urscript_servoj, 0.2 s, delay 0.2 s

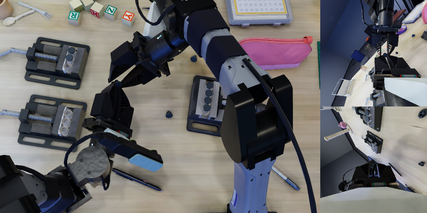R joints 21 121 104 -73 -53 21, 322 43 162, -29 75 -60, -12 -65 -75, 31. L joints -56 90 12 78 -45 48, 298 41 165, 98 -19 0, -13 -64 -75, 15. Camera 8 -2 859, 33 -7 -94, -1 -100 7
servoj([0.3691, 2.1063, 1.8146, -1.2802, -0.9315, 0.3629]) # right
rq_move(172) # right
servoj([-0.9787, 1.5719, 0.2114, 1.3593, -0.7809, 0.8431]) # left
rq_move(216) # left

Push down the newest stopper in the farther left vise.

servoj([0.3491, 2.1432, 1.8780, -1.2969, -0.9026, 0.4332]) # right
rq_move(156) # right
servoj([-1.0272, 1.4081, 0.2203, 1.0434, -0.8246, 0.7508]) # left
rq_move(230) # left
